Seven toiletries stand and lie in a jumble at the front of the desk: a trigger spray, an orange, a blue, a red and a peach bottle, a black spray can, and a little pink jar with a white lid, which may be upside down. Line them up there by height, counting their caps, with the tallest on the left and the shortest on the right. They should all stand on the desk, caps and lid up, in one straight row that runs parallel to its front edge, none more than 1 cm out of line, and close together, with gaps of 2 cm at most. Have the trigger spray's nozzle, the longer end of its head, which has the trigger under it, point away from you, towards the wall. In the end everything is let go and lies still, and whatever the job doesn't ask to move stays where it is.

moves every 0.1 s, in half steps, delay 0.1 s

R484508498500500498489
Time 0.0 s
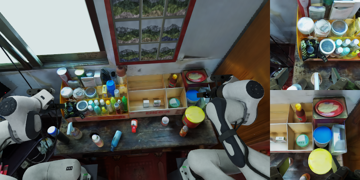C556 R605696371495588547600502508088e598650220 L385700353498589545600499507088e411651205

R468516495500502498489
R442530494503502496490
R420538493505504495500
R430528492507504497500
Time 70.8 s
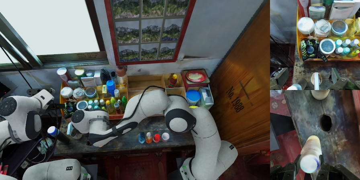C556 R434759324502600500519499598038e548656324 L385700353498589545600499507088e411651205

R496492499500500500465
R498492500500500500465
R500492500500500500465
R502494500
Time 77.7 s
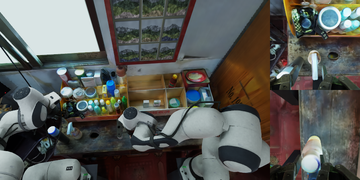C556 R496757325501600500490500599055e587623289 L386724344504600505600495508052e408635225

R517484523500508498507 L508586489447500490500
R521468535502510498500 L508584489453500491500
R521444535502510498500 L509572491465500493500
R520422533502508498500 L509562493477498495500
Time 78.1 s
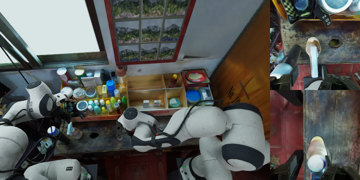C556 R497754326501600499490501599062e591623290 L387737341508598481599494508052e405626243

R533426549504506499500e579502529 L508538497486498496500
R548436572504506499500e580504534 L506518501494498497500
R556454575502508498500 L505504507
R562470577500508498500 L505498507
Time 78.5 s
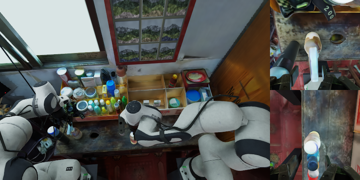C556 R503744332501600500490501600062e601623292 L387742340508596474599494508052e403624251

R566482578502506498500 L505498507
R564490576 L507500505
R570496579 L507500505
R570498575 L506500503
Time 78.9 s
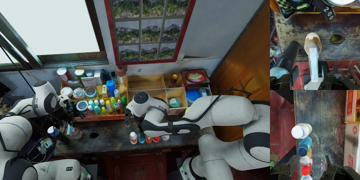C556 R511741341501600500493500600062e609624294 L387742341509596474599493508052e403624251

R561498565 L504500503
R554498558500500500500
R547500551
R542500546
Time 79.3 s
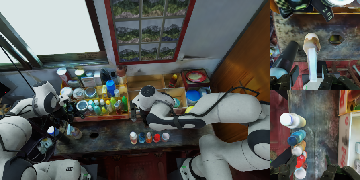C556 R518739348500600499493501600062e614625294 L388742341509596475599493509052e403624251

R538502544e523508511
R529504534e517506510
R526504530
R522504527
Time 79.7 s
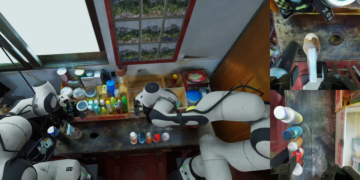C556 R521739351500600499493501600062e616626295 L388742341509596475599493509052e403624251

R522502527
R524502530
R526502532
R524502530
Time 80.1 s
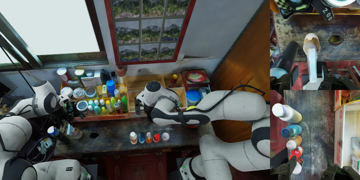C556 R523739353500600499493501600062e618626295 L388742341509596475599493509052e403624251

R520502527
R517502525
R515504524
R515504524
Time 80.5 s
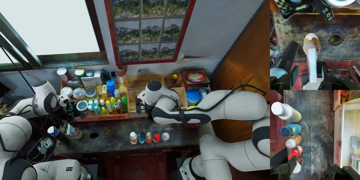C556 R524739353499600499493501600062e619626295 L388742341509596475599493509052e403624251

R513504520
R506500515
R501498508
R497498506
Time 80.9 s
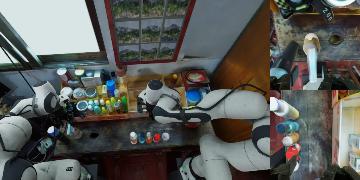C556 R526739356500600499493501600062e619626296 L388742341509596475599493509052e403624251

R495498503
hold
hold
hold
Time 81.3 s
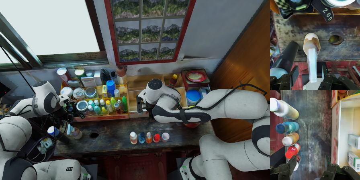C556 R525739356500600500493500600062e619627296 L388742341509596475599493509052e403624251

R500504502
R502504502
R502504502
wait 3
L503516496
L507528493500498500500
L507530493
L507534491
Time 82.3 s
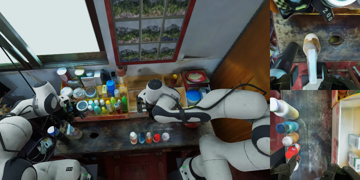C556 R526739356501600500493501600062e618626296 L388744341509596476599493510052e403624251

L507532493498496500500
L507530495
L505524495
L505522497
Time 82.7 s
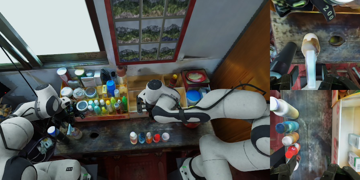C556 R526740356501600500493501600062e618626296 L389748340510596476599493511052e403624252

L505522497
L505524497500498500500
L505524495
L503518494
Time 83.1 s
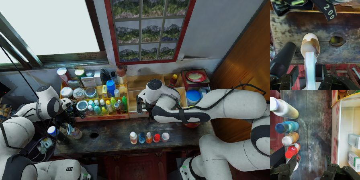C556 R526739356501600500493500600062e618626296 L389750339510597476599493511052e403624253

L503512496
L502508498
L502506500
L502506500
L502506500
L500506500498498500460
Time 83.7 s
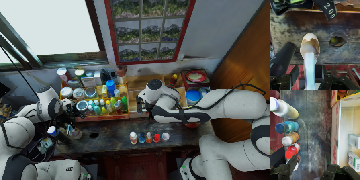C556 R526739356501600500493500600062e618626296 L389751339510597476599493512052e403623253

L500504500498498500460
L500502500498498500460
L500500502500500500467
L500498502500500500481
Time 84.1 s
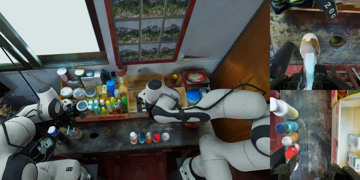C556 R525739356501600500493500600062e618626296 L390752338510596475599493513019e403623254

L500498502500500500481
L500498502500500500481
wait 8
L505484505502506500490
L513468510504512499490
L533460509507528495490
L552454501509542493490
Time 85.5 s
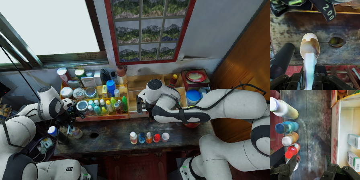C556 R525739356501600500493500600062e618626296 L391750341509597476599493509019e403623254

L566456491512552490490
L571458482514556490490
L568462477516558490490
L565468471516558490490
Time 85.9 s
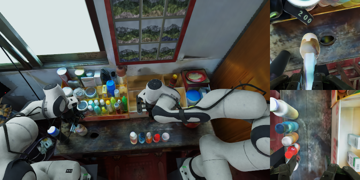C556 R525739356501600500493500600062e618626296 L399747342508597478599489487019e402624251

L561474468516560490490
L557478466516560490490
L555480467516560490490
L553482471517558492490
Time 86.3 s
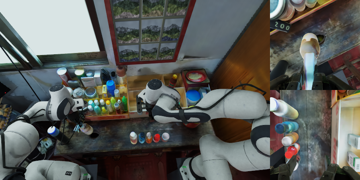C556 R526739356501600500493500600062e618626296 L408744341506598482591487460019e400626244

L552484473517558492490
L552486475517558492490
L549488479517560492490
L549490479517560494490
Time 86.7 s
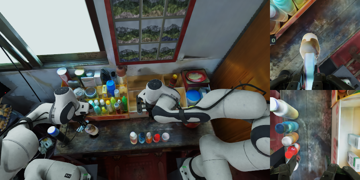C556 R526739356501600500493500600062e618626296 L418742339504599486573488433019e397628238

L547490480517560494490
L545490480517560496490
L543490482517562496490
L541490482518562499490
